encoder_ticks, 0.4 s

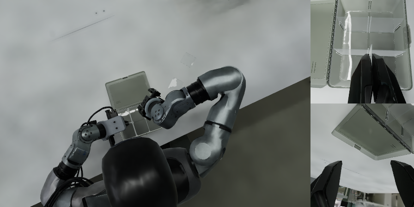R joints -91 -62 80 -49 -52 -25 74, 219 -55 134, 51 16 -85, -55 81 -17, 58. L joints -28 62 -33 -39 -23 41 -51, 169 41 74, -5 -70 -71, -100 7 0, 1. Camera 117 -45 864, 10 -5 -99, -39 -92 1
1010,1343,2956,1495,1459,1765,2886,58,1725,2750,1676,1600,1791,2514,1471,1

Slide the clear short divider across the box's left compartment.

1010,1343,2956,1495,1459,1765,2886,59,1726,2745,1667,1616,1800,2501,1470,0
